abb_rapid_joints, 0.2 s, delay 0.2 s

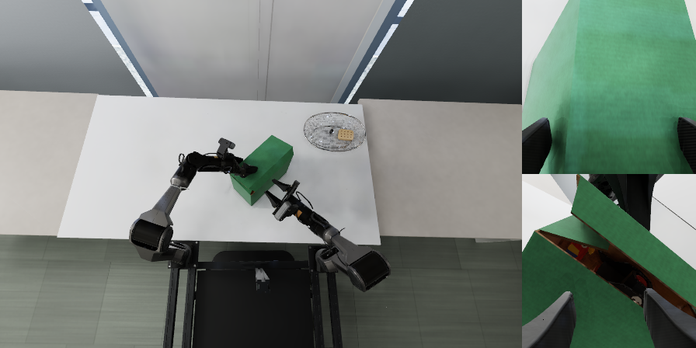R joints 33 77 -15 -24 -54 -26, 250 -58 216, 63 77 -10, 63 -44 63, 52. L joints -18 93 -66 -63 53 43, 333 40 233, 22 -79 -57, -56 -59 59, 97. Camera 0 0 1108, 32 -2 -95, 3 -100 3
T_ROB_R: MoveAbsJ [33.4,76.6,-14.9,-23.7,-53.9,-25.8], vmax, fine, tool0;
T_ROB_R: g_MoveTo 51.9;
T_ROB_L: MoveAbsJ [-18.1,92.6,-66.2,-62.9,52.7,42.9], vmax, fine, tool0;
T_ROB_L: g_MoveTo 97.1;

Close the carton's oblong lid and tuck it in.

T_ROB_R: MoveAbsJ [32.9,74.6,-17.0,-24.8,-51.5,-24.1], vmax, fine, tool0;
T_ROB_R: g_MoveTo 52.6;
T_ROB_L: MoveAbsJ [-20.0,91.6,-64.3,-62.9,51.5,43.0], vmax, fine, tool0;
T_ROB_L: g_MoveTo 97.4;
